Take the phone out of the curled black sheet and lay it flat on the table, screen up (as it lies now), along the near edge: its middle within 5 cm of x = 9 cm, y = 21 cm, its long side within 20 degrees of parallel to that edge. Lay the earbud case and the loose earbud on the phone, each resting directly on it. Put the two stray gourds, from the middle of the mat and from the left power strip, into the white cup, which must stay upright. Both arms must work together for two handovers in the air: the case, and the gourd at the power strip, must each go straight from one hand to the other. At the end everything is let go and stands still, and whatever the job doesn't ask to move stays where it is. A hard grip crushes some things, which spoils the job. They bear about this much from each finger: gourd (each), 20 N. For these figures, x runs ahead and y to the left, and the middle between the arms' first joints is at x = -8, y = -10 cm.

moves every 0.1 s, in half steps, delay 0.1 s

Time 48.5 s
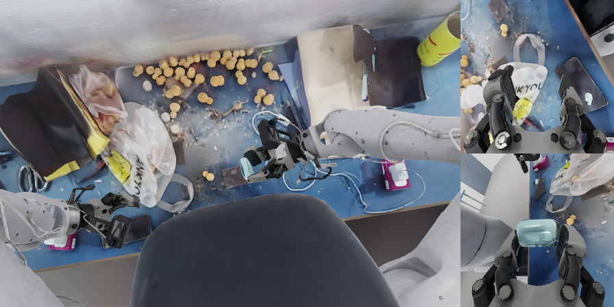C580 R504703277410526466486558580060e609628274 L443715250574566513478542412064e414592249

R431490485480512526500e479566512 L547460541512504467500
R429490485480512526500e477570510 L549460540514504467500
R429490489480514528500 L549462540514504467500
R431490487482512525500 L549462536512504467500
R459496489489506515500 L530478524506502479500
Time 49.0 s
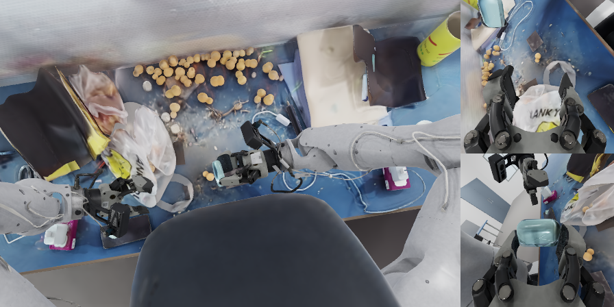C580 R488700275404501474481566573060e603640276 L454706259589543515488554417064e408596247

R465496491489506513500 L526482520507502483500
R462494497489508515500 L528478522507502481500
R459494491489506515500 L528476524509502481500
R471496494493506511500 L519484517505502486500
R476498496493506509500e489532493 L515488513503502488500
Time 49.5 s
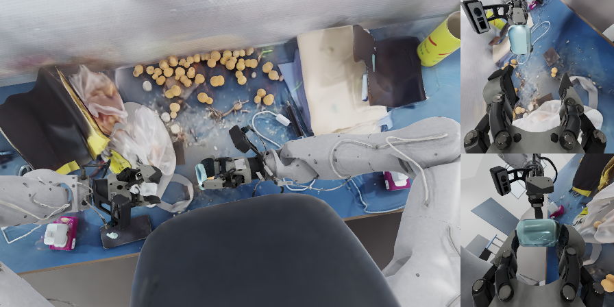C580 R479698274403488479477570568060e597649277 L461701264595528515495560420064e405600246

R480498498493504509500 L515490511503500490500
R482498497495504508500 L513490511503500492500
R484498499496504506500 L511490509504500494500
R486498497496502504500 L509492507504500494500
R488498499496502504500 L509492507504502494500
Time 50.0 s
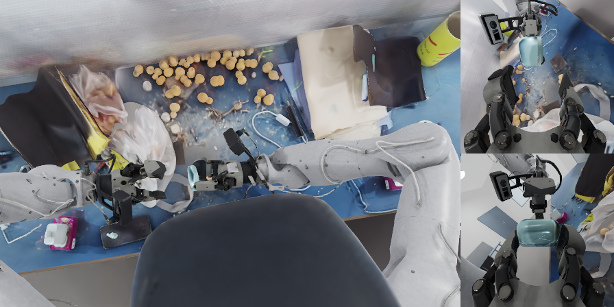C580 R475698273403482482475571566060e594654276 L464699266597521515498562422064e403603246

R488498501496504506500 L509492507504502494500
R488498501496504506500 L509492507504500494500e485512489
R494498498 L504496504e485508489
R498498498
hold
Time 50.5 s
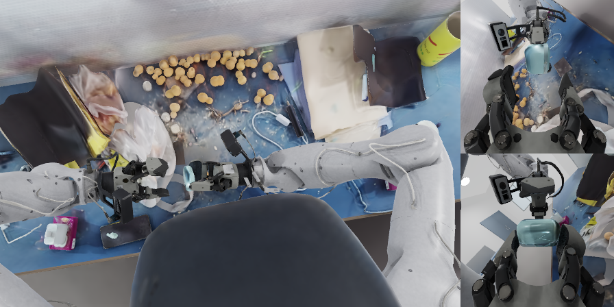C580 R474697273404479484474572565060e593656276 L465698267597518515500563423064e402605246

hold
L520506502
L536508503
L530504500
L526504500
L528506502
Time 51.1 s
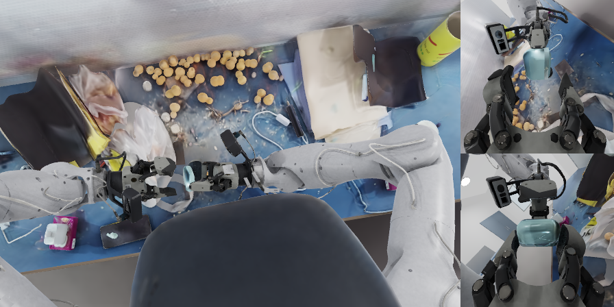C580 R474697273404479485474572565060e593656276 L471700268597518515500564423064e404605247

L530504500
L516502499
L514502499
L514502501
L516502501
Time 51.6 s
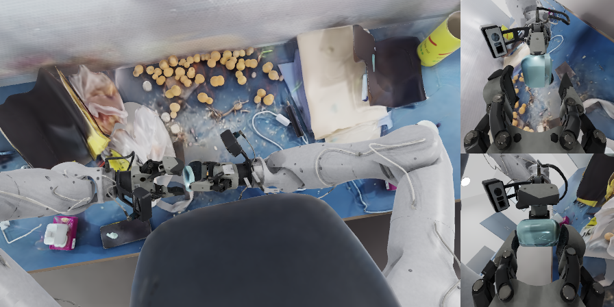C580 R474697273404479485474571565060e593656276 L475701268597518515500563423064e405606249

L516502501
L512502499
L510502499
L510502501
L510500501
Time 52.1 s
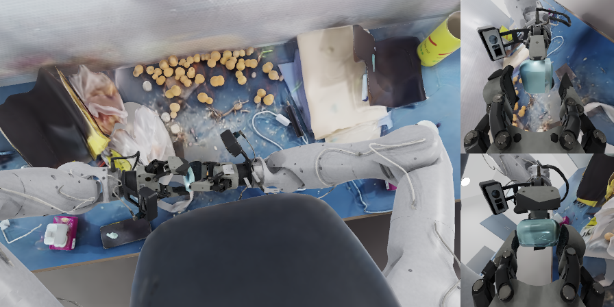C580 R474697273404479485474571565060e593656276 L478701268597518515500563423064e406607250

L506500500
L504500500498500500494
L502500500498500500494
L502500500500500500488
L502500500500500500488
